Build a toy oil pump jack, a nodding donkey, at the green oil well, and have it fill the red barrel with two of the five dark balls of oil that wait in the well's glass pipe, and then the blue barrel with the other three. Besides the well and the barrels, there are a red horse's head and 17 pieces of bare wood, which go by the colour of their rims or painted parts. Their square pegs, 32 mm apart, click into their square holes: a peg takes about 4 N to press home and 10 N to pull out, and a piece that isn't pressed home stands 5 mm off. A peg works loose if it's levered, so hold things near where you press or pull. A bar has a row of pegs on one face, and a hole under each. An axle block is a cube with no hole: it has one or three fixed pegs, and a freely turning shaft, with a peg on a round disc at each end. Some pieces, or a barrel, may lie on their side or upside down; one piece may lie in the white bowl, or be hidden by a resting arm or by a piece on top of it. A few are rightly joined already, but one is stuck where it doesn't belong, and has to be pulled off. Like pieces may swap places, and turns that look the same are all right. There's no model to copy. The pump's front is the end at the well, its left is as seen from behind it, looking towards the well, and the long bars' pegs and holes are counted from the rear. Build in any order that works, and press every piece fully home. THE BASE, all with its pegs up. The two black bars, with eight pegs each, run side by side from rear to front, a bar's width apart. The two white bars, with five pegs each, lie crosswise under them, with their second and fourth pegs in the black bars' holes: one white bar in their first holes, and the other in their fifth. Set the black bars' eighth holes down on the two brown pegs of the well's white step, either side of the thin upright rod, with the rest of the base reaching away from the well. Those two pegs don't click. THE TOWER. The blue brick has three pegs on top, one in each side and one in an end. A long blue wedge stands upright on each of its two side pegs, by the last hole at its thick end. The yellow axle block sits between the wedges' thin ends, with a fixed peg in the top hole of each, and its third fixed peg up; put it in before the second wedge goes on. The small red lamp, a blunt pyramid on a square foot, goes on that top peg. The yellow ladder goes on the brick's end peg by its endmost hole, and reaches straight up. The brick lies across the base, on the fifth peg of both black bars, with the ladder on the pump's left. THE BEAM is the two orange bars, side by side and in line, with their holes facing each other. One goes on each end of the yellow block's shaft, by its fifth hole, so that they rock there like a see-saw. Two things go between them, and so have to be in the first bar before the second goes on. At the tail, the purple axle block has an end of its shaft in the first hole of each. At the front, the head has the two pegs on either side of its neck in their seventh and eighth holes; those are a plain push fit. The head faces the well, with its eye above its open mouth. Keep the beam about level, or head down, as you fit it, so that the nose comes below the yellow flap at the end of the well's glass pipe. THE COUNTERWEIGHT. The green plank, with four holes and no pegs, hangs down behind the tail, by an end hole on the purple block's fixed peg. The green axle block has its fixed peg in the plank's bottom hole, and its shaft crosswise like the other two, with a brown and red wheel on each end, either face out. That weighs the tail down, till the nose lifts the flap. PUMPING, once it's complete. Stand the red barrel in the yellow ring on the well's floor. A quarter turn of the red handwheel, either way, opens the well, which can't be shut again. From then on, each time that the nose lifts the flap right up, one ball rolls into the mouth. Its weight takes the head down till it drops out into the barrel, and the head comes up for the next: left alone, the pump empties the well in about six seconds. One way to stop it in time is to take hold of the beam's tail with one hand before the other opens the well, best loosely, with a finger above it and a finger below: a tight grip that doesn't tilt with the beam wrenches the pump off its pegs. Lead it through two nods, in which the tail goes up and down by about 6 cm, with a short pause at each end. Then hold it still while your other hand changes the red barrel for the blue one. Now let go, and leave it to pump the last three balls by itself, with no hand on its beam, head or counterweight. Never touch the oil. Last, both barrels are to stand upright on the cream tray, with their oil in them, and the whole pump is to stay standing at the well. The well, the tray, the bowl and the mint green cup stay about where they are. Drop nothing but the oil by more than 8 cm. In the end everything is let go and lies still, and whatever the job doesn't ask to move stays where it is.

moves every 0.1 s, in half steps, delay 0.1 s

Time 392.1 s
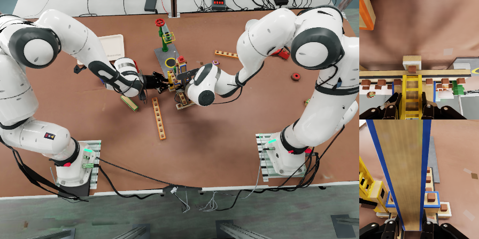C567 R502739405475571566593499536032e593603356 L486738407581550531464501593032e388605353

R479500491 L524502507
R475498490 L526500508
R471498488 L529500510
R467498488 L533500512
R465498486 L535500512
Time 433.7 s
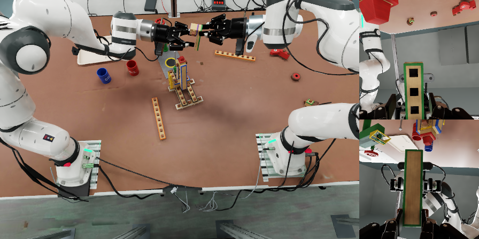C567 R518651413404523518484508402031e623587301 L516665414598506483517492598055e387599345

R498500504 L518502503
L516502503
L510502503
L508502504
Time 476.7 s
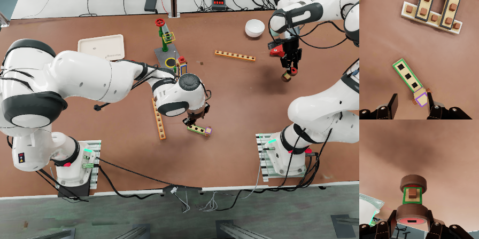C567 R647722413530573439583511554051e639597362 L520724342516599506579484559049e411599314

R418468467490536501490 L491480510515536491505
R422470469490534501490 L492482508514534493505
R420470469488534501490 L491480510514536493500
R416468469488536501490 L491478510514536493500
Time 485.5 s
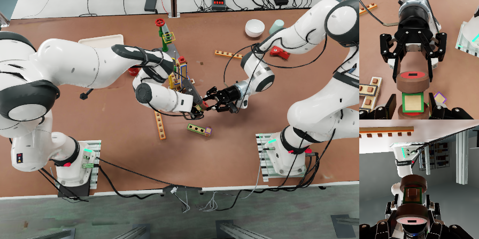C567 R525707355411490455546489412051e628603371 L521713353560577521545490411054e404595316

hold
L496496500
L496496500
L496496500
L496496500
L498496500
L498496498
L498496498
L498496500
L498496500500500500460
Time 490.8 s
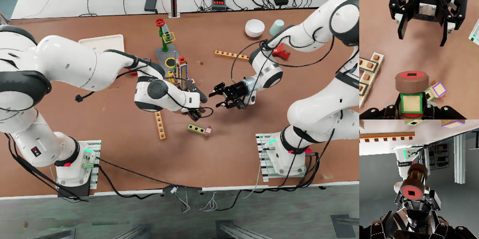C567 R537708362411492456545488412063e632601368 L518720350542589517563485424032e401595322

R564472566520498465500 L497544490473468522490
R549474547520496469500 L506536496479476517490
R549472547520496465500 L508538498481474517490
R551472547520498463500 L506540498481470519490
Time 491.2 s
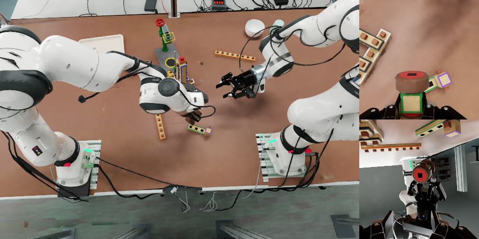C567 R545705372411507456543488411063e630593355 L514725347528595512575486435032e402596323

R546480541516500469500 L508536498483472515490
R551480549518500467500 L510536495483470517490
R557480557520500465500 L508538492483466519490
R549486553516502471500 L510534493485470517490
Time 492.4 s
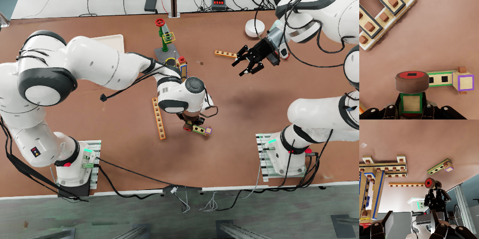C567 R563693394428558462539490409063e620586321 L510737343500600501593500462032e413604329

R548486565518502473500 L514520509498490502490
R550482569518500471500 L512516509500490500490
R556480573518500467500 L512512509500492500490
R548486565516500471500 L511510511500492500490
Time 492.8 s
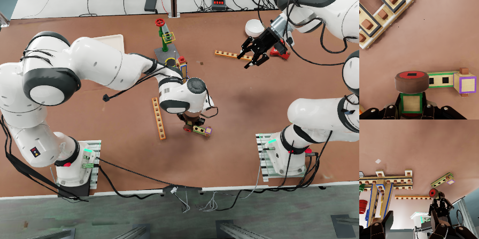C567 R570690402438572468538491408063e619586318 L511738343499600500593501464032e414605330

R548482571518500471500 L511510511500492500490
R548484569518500471500 L511510511500492500490
R546486567516500473500 L510510509500494500490
R541486560515500475500 L508508506
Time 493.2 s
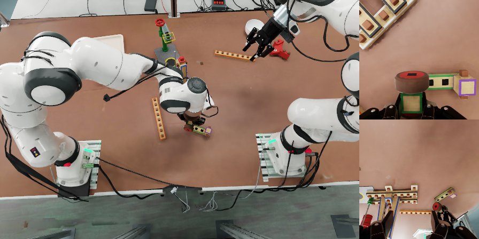C567 R577686411450583474536492407063e618586317 L511739344499600500594501466032e414606330

R535488554513500479500 L504506502
R531492548511500483500
R528496542509500486500
R526498538509498488500 L498496502
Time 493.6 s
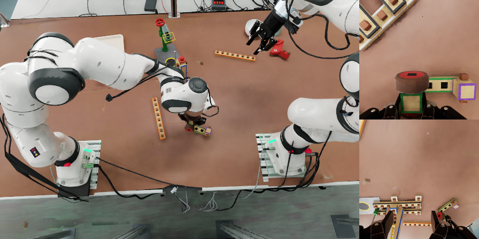C567 R581683416460589479535494407063e617586316 L512740344499600499594501467032e416607331

R522500533507498490500 L498496502
R520502533506498492500 L498496502
R520502533506500492500 L496496502
R520502533506500492500 L496496502
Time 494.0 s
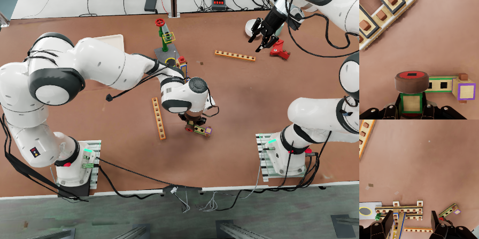C567 R583682419464591481535494407063e617586316 L512740344499600499594500467032e416607331

R518502531504498492500 L496496502
R514504527504498494500 L496496502
R511504525 L496496502
R509506521 L496496502
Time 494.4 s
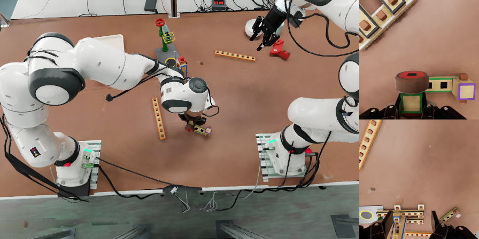C567 R584681420467593482535495406063e617586316 L512740344499600499594500467032e416607331

R509508521 L496496502
R511508521 L496498502
R511508521 L496498502
R507508516 L496496502
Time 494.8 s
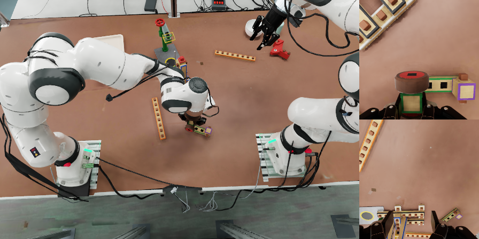C567 R585681421468593483535495406063e616586317 L512740344499600499594501467032e416607331

R503506512 L496498502
R499506510 L496498502
R496506508
R496506506
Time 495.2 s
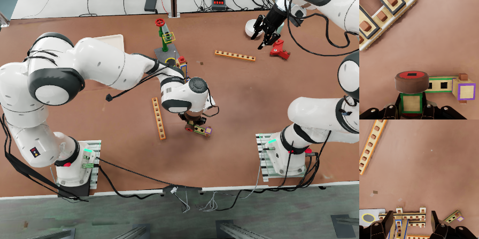C567 R586682422469594484534496406063e616586317 L512740344499600500594501467032e416607331

R498504504
hold
hold
hold
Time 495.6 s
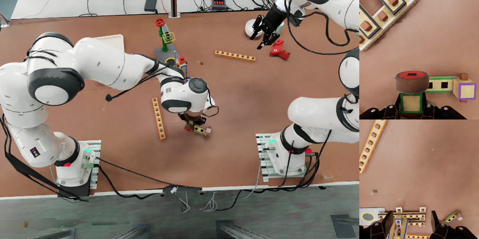C567 R585682423468593483536495407063e617586319 L512740344499600500594501467032e415606331

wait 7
L502506498
L502510498
L504516498
L504522498
L506520498
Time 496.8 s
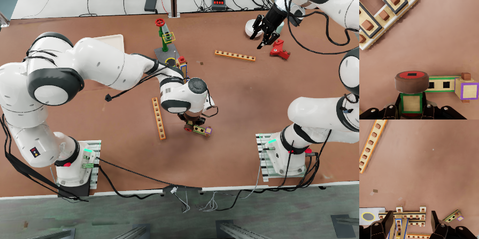C567 R586682423468593483536495407063e617586319 L511740344499600500594501467032e415606331

L508520496
L510518497
L512518495
L512518495
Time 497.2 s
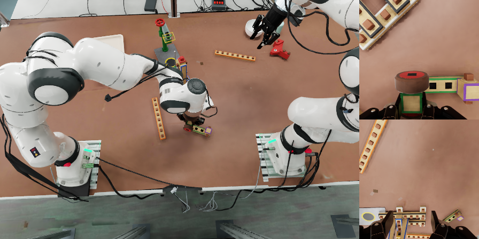C567 R586682423468593483535496407063e617586319 L510741344499600501594502467032e415606331

L514520495
L514520497
R498500496 L514520497
R498502496 L514522495
R498502496 L514522495
R498502496 L514524495
L514524495
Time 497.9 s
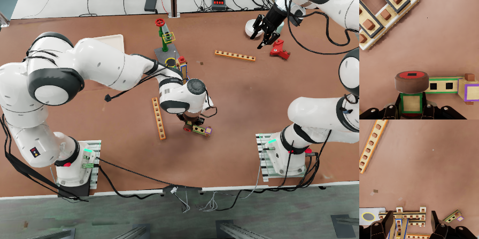C567 R586682423468593483535496407063e617586319 L510741345499600501594502467032e415606331

L516524495
L516524495
L516526495
L516526495
L516528495
L516528495
L518528493
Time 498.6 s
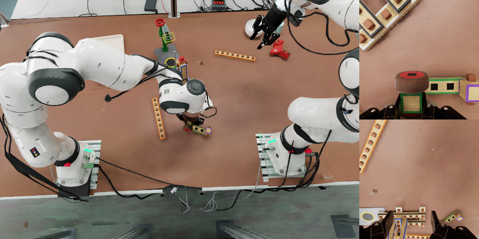C567 R585682423468593483536495407063e617586319 L510742345499600501594502467032e415607331

L518528493
L518526493
L518526495
L518526495
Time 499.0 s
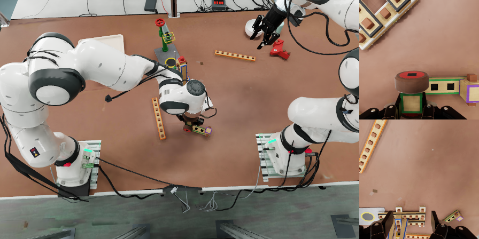C567 R586682423468593483536495407063e617586319 L510743345499600501594502467032e416607331

L518528495
L516526495
L514520497
L514512501
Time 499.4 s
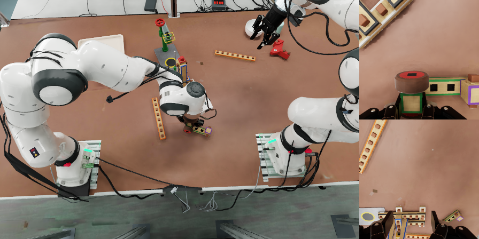C567 R586682423468593483536496407063e617586319 L510745344499600501594501467032e417608331

L514510503
L514512503
L514512503
L514514503
L512514503
L512514501
L512514501
L512514501
L512514501
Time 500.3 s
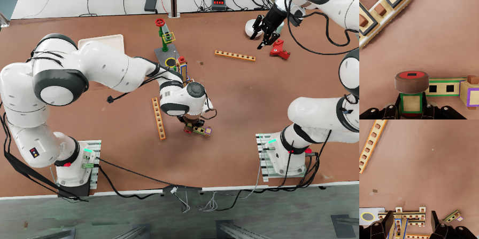C567 R586682423468593483536496407063e617586319 L511746344499600501594501467032e417608332

L508514500
L504510500
hold
L502496500
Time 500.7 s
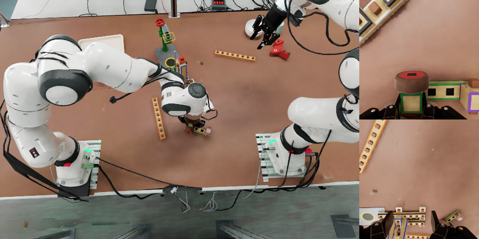C567 R586682423468593483536496407063e617586319 L512748344499600500594501467032e419610333

L500496500
L500496500
L500496500
L500496500
L500496500
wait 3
L498500500
L498502500
L498504498
L498506498
L498510500
L498512500
L498516500
L498520500
L498524500
L498528500
L498528500498498500490
L498530500
L498530500498498502490
L498530500498498504490
L498530498500498506490
L498530498502498506490
L498530498504498504490
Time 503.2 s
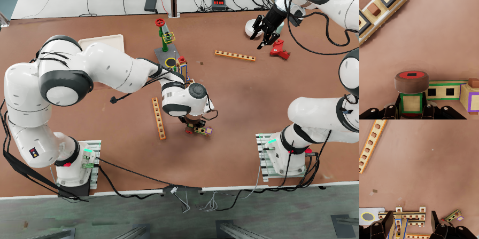C567 R586682423468593483536495407063e617586319 L512748344499600501594501467032e419610332

L498528498
L498528500502500498490
L496526500500500496490
L496526500498500494490
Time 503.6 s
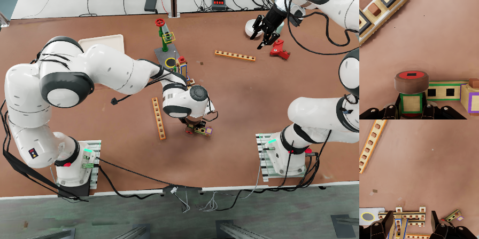C567 R586682423468593483536495407063e617586319 L512748344498600503594503467032e420611331

L496526500496500492490
L496526500494500492490
L496526502492500492490
L496526502490500493490
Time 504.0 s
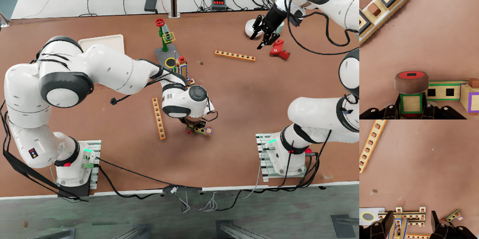C567 R585682423468593483536495407063e617586319 L513749344499600503594502467032e420610331

L496526502488500495490
L496526502488500497490
L496526502486500501490
L496526502488500503490
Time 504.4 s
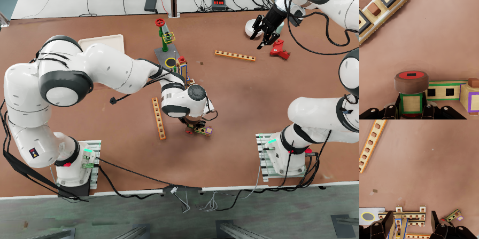C567 R585682423468593483535495407063e617586319 L513748344500600502595500467032e419610332

L496526502488500505490
L496526500492500506490
L496526500494500506490
L496526500496500504490
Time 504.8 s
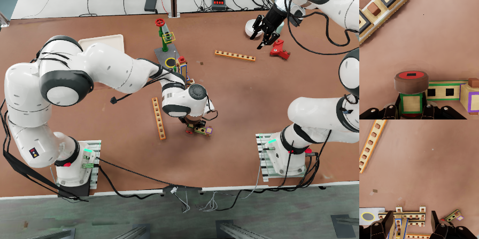C567 R585682423468593483535495407063e617586319 L513748344499600501595501468032e419611332

L496526500
L496528500496500502490
L494532500
L494536500
L494540500
L496540500
L496540500
L494540500
L494540500
L496534500
L496530500
L496522500
L496512500
L496506500
L494498500
L494498500
L494498500
L494498500
L494498500
L494498500
L494498500
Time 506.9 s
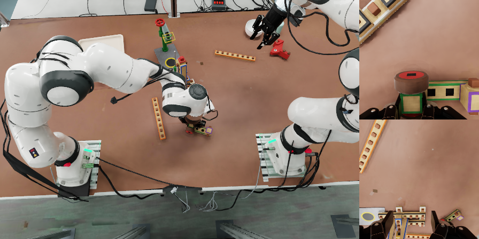C567 R585682423468593483535495407063e617586319 L513748344499600501595501468032e419611332

L494498500
L494498500
L494498500
L496498498
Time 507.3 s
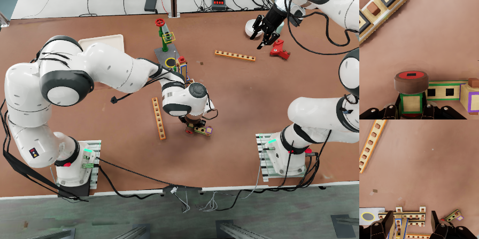C567 R585682423468593483535495407063e617586319 L513748344499600500595501468032e419611332

L496498498
hold
hold
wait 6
L498498498500500498514
